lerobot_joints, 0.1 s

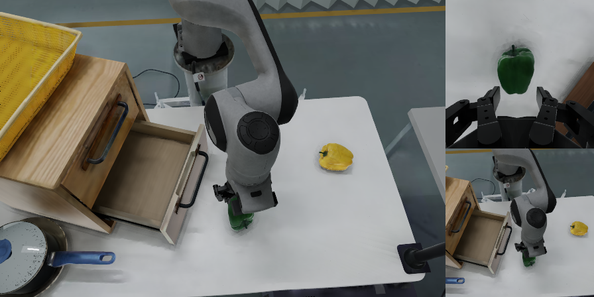R joints -24 35 21 -95 -19 125 -36, 665 -80 132, -5 -5 -100, -7 -100 6, 50. Camera 915 -188 884, -46 13 -88, 30 95 -2
{"j1.pos": -23.8, "j2.pos": 35.3, "j3.pos": 21.1, "j4.pos": -95.3, "j5.pos": -18.7, "j6.pos": 124.8, "j7.pos": -36.0, "grip.pos": 59}

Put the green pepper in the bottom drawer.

{"j1.pos": -26.4, "j2.pos": 36.0, "j3.pos": 22.8, "j4.pos": -97.9, "j5.pos": -17.1, "j6.pos": 130.6, "j7.pos": -40.0, "grip.pos": 59}
